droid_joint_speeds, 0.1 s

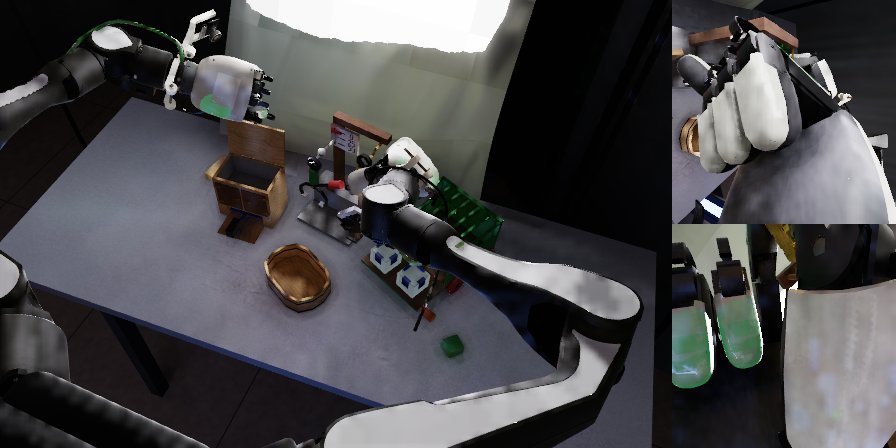R joints -12 -77 58 -80 -61 73, 501 21 179, 28 85 -45, -90 40 19, 17, tips 31 94 75, 35 54 80, 26 77 6, 42 73 -5, 58 70 -17. L joints 2 -49 86 106 -62 22, 532 249 237, 42 2 -91, 6 -100 1, 39, tips 18 -101 73, 21 -40 88, 10 -74 11, 26 -74 1, 43 -74 -10. Camera -126 -221 880, 57 27 -77, 41 -91 0

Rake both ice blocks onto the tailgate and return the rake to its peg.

[-0.04, -0.05, 0.20, -0.02, 0.15, 0.02, 1.00, 0.000, 0.000, 0.000, 0.000, 0.000, 0.000, 0.000, 0.000, 0.000, 0.000, 0.000, 0.000, 0.000, 0.000, 0.000, 0.00, 0.00, 0.00, 0.00, 0.00, 0.00, 0.53, 0.000, 0.000, 0.000, 0.000, 0.000, 0.000, 0.000, 0.000, 0.000, 0.000, 0.000, 0.000, 0.000, 0.000, 0.000]
